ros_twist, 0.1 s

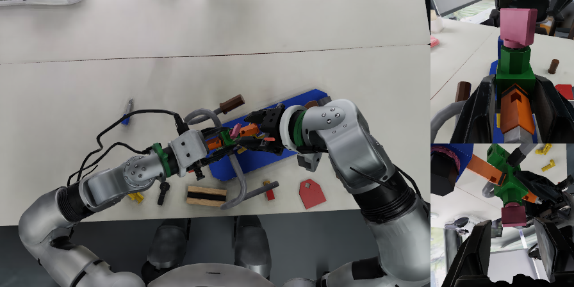R 286 -47 275, 10 66 -74, -91 36 19, 35. L 281 -19 219, 40 -88 -25, -91 -42 0, 26. Camera 176 -7 862, 15 2 -99, 3 -100 -1

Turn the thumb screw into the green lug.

right_twist: {linear: {x: 0.001, y: 0.020, z: -0.021}, angular: {x: -0.05, y: -0.03, z: 0.03}}
right_gripper: {position: 0.036}
left_twist: {linear: {x: 0.000, y: 0.000, z: 0.000}, angular: {x: 0.00, y: 0.00, z: 0.00}}
left_gripper: {position: 0.000}
